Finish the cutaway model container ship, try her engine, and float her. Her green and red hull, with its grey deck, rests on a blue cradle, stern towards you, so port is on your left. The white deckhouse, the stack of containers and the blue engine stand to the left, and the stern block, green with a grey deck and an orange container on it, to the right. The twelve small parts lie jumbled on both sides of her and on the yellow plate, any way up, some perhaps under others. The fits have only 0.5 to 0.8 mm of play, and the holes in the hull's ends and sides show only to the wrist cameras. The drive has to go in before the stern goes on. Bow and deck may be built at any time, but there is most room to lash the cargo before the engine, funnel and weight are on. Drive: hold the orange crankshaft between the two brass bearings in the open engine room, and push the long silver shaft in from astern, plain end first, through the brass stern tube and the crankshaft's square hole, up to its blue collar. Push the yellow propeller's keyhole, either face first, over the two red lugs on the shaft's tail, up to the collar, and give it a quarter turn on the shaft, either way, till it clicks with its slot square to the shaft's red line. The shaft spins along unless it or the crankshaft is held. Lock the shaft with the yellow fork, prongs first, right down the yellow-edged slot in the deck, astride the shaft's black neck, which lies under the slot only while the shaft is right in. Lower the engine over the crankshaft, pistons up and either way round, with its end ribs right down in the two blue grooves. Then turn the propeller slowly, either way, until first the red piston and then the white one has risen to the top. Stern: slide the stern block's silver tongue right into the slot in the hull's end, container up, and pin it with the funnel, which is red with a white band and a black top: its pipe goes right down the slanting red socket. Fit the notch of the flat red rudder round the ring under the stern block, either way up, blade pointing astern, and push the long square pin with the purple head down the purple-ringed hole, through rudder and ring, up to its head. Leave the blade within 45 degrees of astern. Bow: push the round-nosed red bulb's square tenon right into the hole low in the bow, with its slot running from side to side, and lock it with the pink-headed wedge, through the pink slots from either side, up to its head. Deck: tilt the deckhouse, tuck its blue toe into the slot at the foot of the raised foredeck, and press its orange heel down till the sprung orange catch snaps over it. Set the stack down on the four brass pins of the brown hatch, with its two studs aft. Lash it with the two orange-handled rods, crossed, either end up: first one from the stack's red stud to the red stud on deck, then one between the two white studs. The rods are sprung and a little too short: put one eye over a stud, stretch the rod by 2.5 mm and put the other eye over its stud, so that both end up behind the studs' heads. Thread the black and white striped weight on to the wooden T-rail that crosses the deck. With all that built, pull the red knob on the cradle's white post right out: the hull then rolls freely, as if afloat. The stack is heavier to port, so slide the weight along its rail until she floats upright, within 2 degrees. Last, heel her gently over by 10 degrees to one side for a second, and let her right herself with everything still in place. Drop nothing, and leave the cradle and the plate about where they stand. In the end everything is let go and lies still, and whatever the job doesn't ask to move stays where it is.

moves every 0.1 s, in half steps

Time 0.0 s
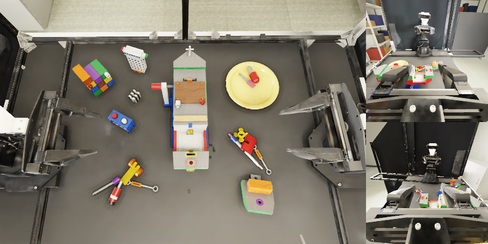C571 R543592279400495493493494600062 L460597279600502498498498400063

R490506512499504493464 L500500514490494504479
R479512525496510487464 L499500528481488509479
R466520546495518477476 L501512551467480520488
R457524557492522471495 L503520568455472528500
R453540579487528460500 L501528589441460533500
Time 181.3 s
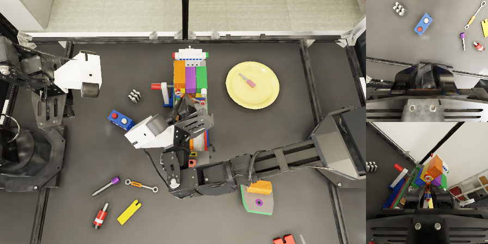C571 R500622308503526597571432516009 L432623301500600499519499402027

R500508503499502493492
R498510504500502492492
R500510503499502490492
R500510506500504492492
R500510506499504493492
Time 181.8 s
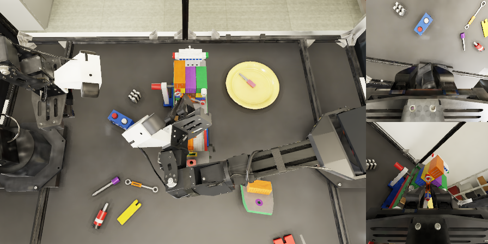C571 R499622308504527596569429516009 L432623301500600499519499402027

R500508506500504494492
R503510506499504496492
R503508509497504500492
R503506509
R504506507
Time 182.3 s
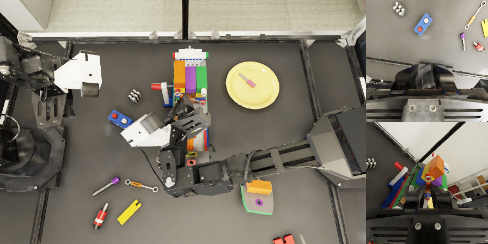C571 R499622308505528596569429516009 L432623301500600499519499402027

R503508506
R503506509
R503508506
R503506506
R501506507
R500504506
R500502506
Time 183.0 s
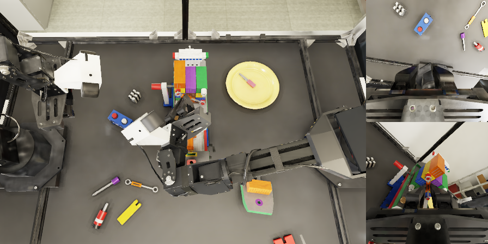C571 R500623309506529596569429517009 L432623301500600499519499402027

R498502504
hold
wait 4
R501498504501506501492
R500498506501512504492
R501498504503514503492
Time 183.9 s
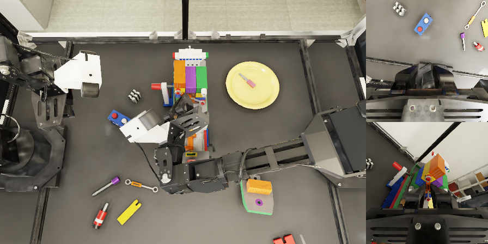C571 R500623310510527596570429513009 L432623301500600499519499402027

R501498501503514503492
R501500499504510502492
R501500499507508502492
R500498497510506502492
R500498494511506500492
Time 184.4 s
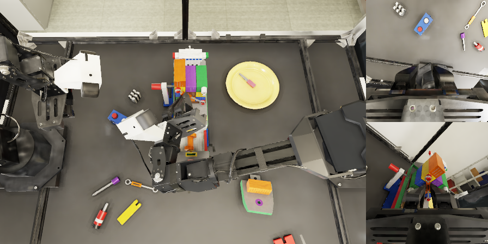C571 R500623310517523596571430504009 L432623301500600499519499402027

R502500496508504500492
R502502496
R504500496501498501492
R504502496
R506502495
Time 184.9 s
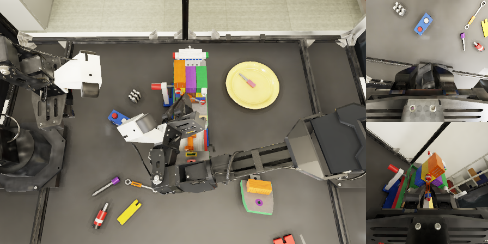C571 R500623310518520596571430501009 L432623301500600499519499402027

R506500497
R506498497
R506500497
R506500497
R506500497
R506500497
R506500497
R502496490500500500514
R499492484500500500509
R498494486500500500506
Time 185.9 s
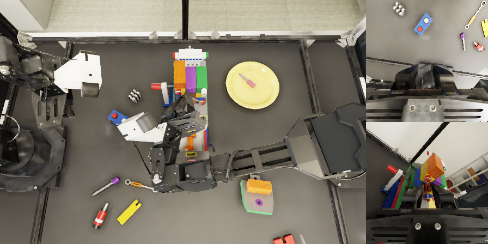C571 R500623310519519596571430500018 L432623301500600499519499402027

R498496483
R492502471 L507508490497488500500
R490502463 L512516481494478503500
R489500447 L518522472491460503500
R489494436 L521526464491450503500
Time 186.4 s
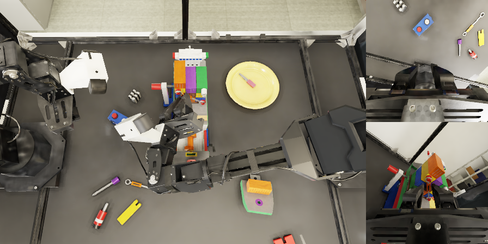C571 R499623309521519596571430498018 L434625298499600496538497408027

R514492418493490504513 L530534453489428502500
R537492411485484511513 L534540443486414502500
R583502425474474522507 L537544438486402502500
R617508443465468530500 L539546436486398502500
R635530475461466531500 L540546435484396501500
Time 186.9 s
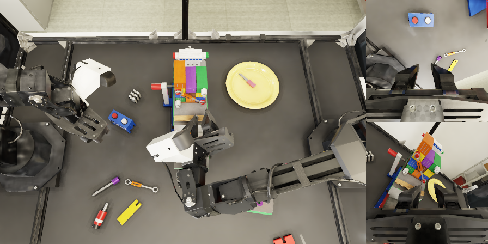C571 R513625299505535594580442517030 L443634286504599488591491460027

R640548500459466530500 L540548435483396502500
R636560526462468527500 L539548433483396502500
R633566540464470526500 L540548435486396502500
R627572551467472523500 L539546436486398502500
R622576561468474522500 L537546438486398502500
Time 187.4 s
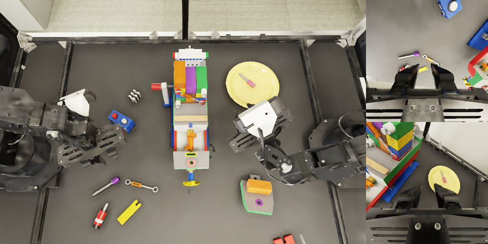C571 R541637308475556579584472547030 L453644273515598485589493546027

R612580567470474520500 L533544442487406501500
R608584572473474517500 L529542446489414502500
R594582571477476513500 L526538454490430501500
R577574562481480509500 L523536460493442501500
R554558534487482501500 L511524476496466501500
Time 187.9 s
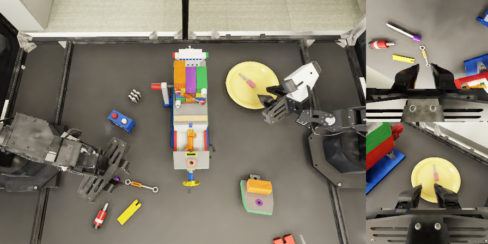C571 R560651326455562564581497559030 L460652263523597489545499589027

R540552523489484497500 L508520485497480500500
R524540505493484496500 L504512493499490499500
R528546512493488493500 L506514495499486499500
R523544504493488493500 L502512493497490500500
R514540506495490494500 L497506494
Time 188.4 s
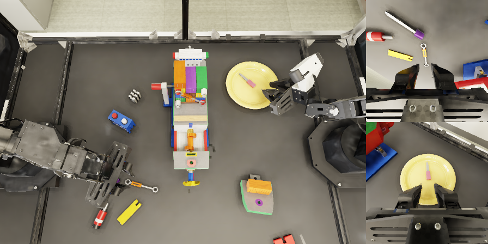C571 R564656333451564559577501563030 L462655262526596491535500594027

R501536504496488496500 L494504497
R499530496496490496500 L493502498
R499518493499492496500 L493502498
R498512489499494496500 L493502498
R499510490 L494500497
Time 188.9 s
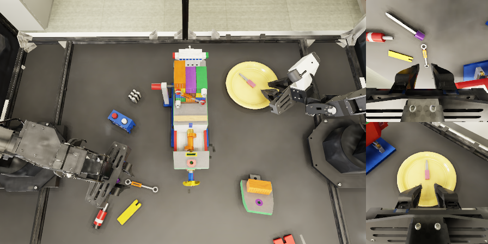C571 R564659334449565557575501567030 L462655262525596490535500594027

R500510489 L497500497
R500510492
R500510492
R499506490
R499504493
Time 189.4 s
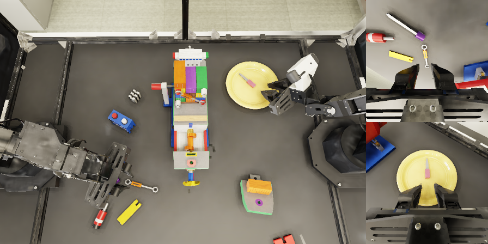C571 R564660334449566556575501567030 L461656261525596490535500594027

R500502494
R503502497
R503502497
R503502497
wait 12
L496520501503500500500
L492538500506500500500
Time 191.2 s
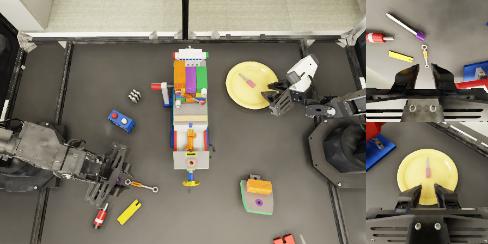C571 R565661333449566556574501567030 L461657261525596491534500594027

L496554498
L503558497
L506550497
L504540499
L501528499
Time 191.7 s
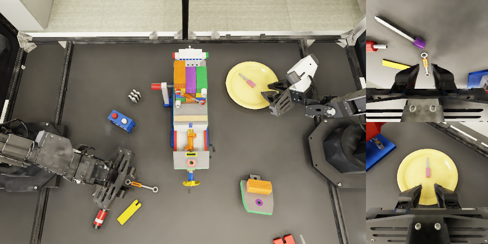C571 R565661333449566556574501567030 L462666260526596492535498594027

L500520500
L497516500
L497514500
L497512500
L497510500
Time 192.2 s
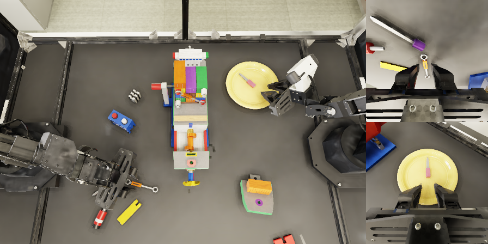C571 R565661333449566556574501567030 L463668260526596493535498594027

L497508500
L497506500
L497504500
L499504501
L499504501
L499504501
hold
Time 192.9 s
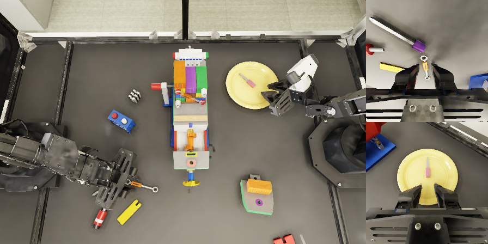C571 R565661333449566556574501567030 L463669260525597493535498594027

hold
hold
L497500500501500499474
L497500500501500499474
L500498500499498499487
L501498499499500499492
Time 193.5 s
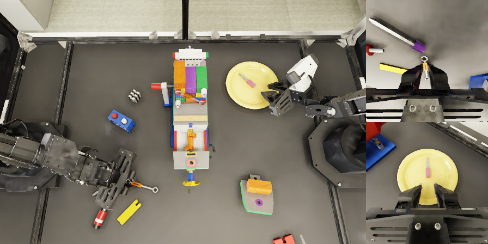C571 R565661333449566556574501567030 L463669260525596493535498594010

L500498500500500500492
L499498501500500500492
hold
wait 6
L510476499500500497492
L517454498500498494492
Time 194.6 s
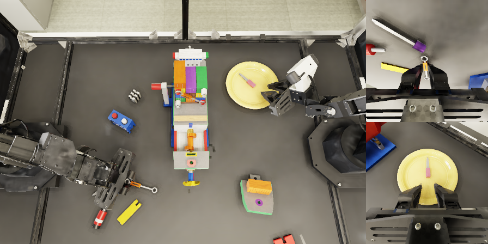C571 R565661333449566556574501567030 L462667260526596493535498594010

L521428499503500497492
L518416502506502500492
L521396513519510512492
L526378522530514521492
L532368531543522531492
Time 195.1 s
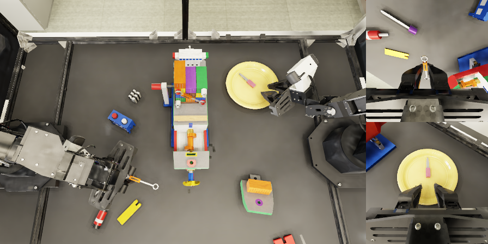C571 R565661333449566556574501567030 L466646264516599505541489591010

L536366538550526538492
L542370545559530546492
L546370552565532549492
L551386554569532550492
L552398556572532551492
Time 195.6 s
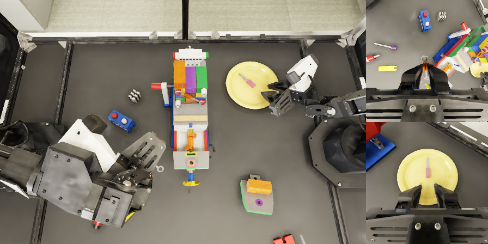C571 R565661333449566556574501567030 L475620275487587548569473567010

L552412556575532551492
L553420554575534551492
L553438554573532549492
L555450556575532548492
L553476557572532548492
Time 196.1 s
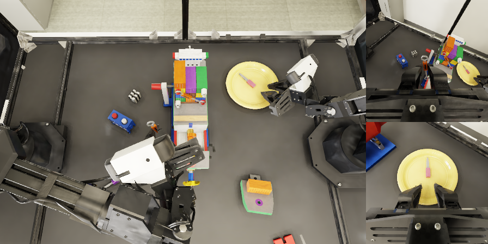C571 R565661333449566556574501567030 L485608287478540589593481531010

L552498558571532549492
L546522552564530545492
L542536548557528537492
L532542544542520527492
L524542540529514517492
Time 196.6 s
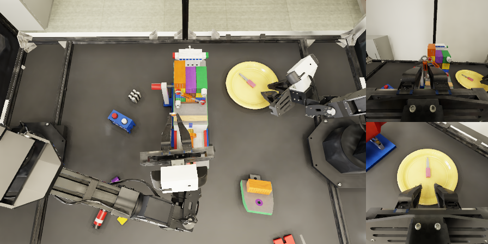C571 R565661333449566556574501567030 L494615296493496600600503508010

L515532527517508509492
L509524516510506505492
L505508509
L503498506
L501494504
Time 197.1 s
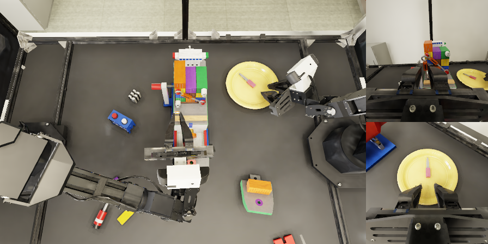C571 R565661333449566556574501567030 L495620299496491600600508505010

L501494504
L501494504
L501492504
L501494504
L501496504
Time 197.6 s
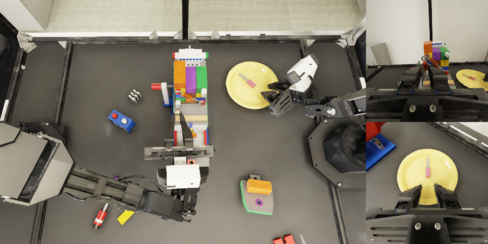C571 R565661333449566556574501567030 L495620299496490599600507504010

hold
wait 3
L500500503
L500500503500500497492
L500502506
L500502506
